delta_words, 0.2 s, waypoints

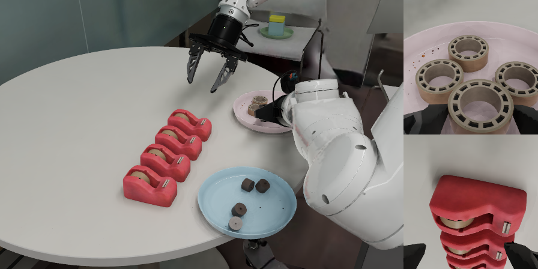R -1 462 885, -41 74 -53, 90 26 -34, 48. L 175 531 872, -17 53 83, 98 0 20, 39. Camera 562, 0 57 82, 100 0 0

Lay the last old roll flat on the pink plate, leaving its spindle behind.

R away 1 tipaway 0 close 2 L down 6 away 2 cw 1 close 39
